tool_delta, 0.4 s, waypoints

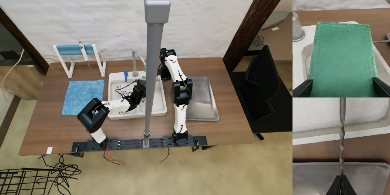R 145 834 595, 8 100 0, 6 0 100, 4. L -4 845 546, 29 45 85, 96 -15 -25, 57. Camera 999, 1 88 48, 100 -1 0

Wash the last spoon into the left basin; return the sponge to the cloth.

R520496501502508497496 L481486497498492502460
